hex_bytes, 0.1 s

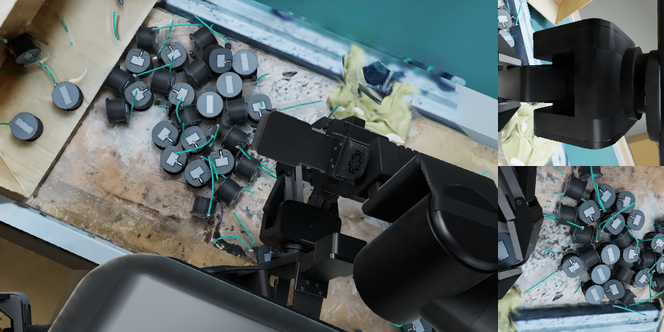R 82 803 146, -28 91 31, 33 -21 92, 35. L 79 804 139, 18 21 96, 90 37 -25, 36. Camera 898, 0 99 15, 100 0 0

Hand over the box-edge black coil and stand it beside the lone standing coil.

8008008008008097FEFFF8008008008008008005BC
